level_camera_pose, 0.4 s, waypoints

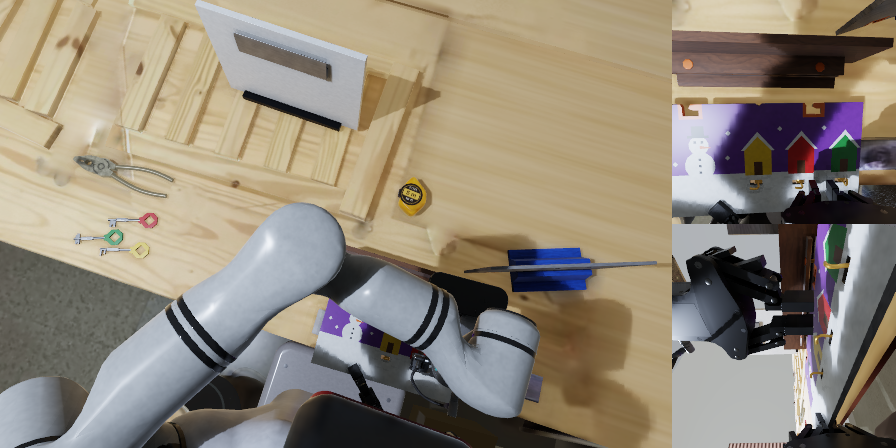R 31 768 -75, -47 -1 88, -1 100 1, 5. L 155 736 -72, 1 99 -14, 96 -5 -27, 15. Camera 794, 0 97 22, 100 0 0
R508692231453499588499600501005 L539684232501599486596495473015

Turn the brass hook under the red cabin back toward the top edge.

R508692231453498588499600501000 L534684233496599487596500473016
